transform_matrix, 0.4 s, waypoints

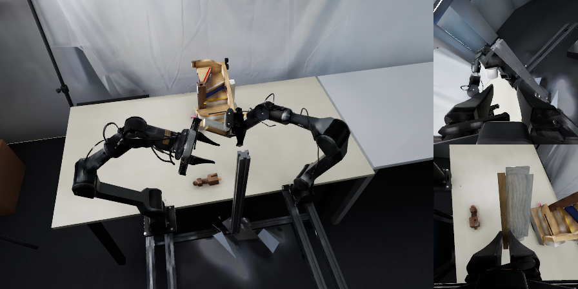R 228 -33 212, 30 51 -80, 95 -18 24, 10. L -42 81 457, -15 -89 -42, -66 41 -63, 43. Camera -560 166 1146, 62 -12 -78, -18 -98 0
right matrix: 0.024 0.952 0.305 0.228 0.839 -0.185 0.511 -0.033 0.543 0.244 -0.804 0.212; gripper: 0.010
left matrix: -0.735 -0.662 -0.149 -0.042 -0.186 0.408 -0.894 0.081 0.652 -0.629 -0.423 0.457; gripper: 0.043

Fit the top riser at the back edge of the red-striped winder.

right matrix: -0.284 0.921 0.267 0.189 0.806 0.078 0.586 -0.007 0.519 0.381 -0.765 0.230; gripper: 0.000
left matrix: -0.844 -0.502 -0.190 -0.052 -0.103 0.499 -0.861 0.083 0.527 -0.707 -0.472 0.439
